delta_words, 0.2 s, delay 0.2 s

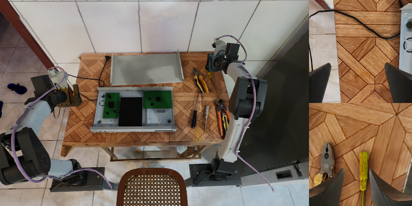R 333 794 671, -24 64 73, 96 5 26, 41. L -402 767 423, 5 76 65, 100 -7 0, 87. Camera 856, 1 88 47, 100 -1 0

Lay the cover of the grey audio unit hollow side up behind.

R right 12 up 15 near 7 tipaway 1 cw 1 tipright 2 close 5 L left 9 down 6 near 15 tipnear 2 ccw 1 tipleft 3
